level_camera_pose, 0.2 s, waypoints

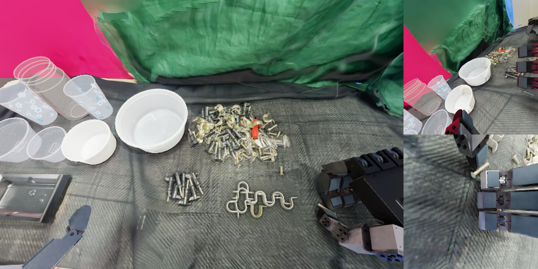R 251 403 45, -13 99 -10, -42 -15 -89, 9, tips -110 -71 126, -89 -86 116, -64 -102 117, -42 -120 110. L -303 249 30, 3 35 94, 100 -1 -3, 114, tips -111 41 144, -161 174 130, -136 197 130, -110 216 121. Camera 418, -4 87 49, 100 5 0
R563601261487599490458485411009t500500500i500500500m500500500r500500500 L424562258503535594600499497114t500500500i500500500m500500500r500500500

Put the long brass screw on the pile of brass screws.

R563603262490599491458487410007i500500501m501502496r501501499 L424562258504535594600498497114
